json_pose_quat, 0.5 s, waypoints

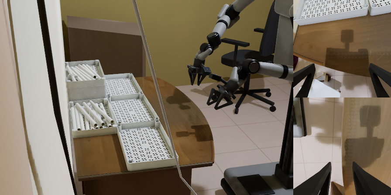R 517 -69 97, 16 7 -98, 98 10 16, 34. L 558 277 127, 75 13 -65, -1 -98 -20, 89. Base. Camera 1192 1740 834, -20 -90 -39, -98 22 0
{"right": {"position": [0.517, -0.069, 0.097], "rotation": [0.034, 0.668, 0.739, 0.080], "gripper": 0.034}, "left": {"position": [0.558, 0.277, 0.127], "rotation": [0.092, -0.906, 0.046, -0.410], "gripper": 0.089}, "base": [0.000, 0.000, 0.000]}

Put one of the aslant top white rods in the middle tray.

{"right": {"position": [0.512, -0.044, 0.104], "rotation": [0.029, 0.606, 0.794, 0.038], "gripper": 0.035}, "left": {"position": [0.554, 0.278, 0.131], "rotation": [0.093, -0.907, 0.045, -0.409]}}
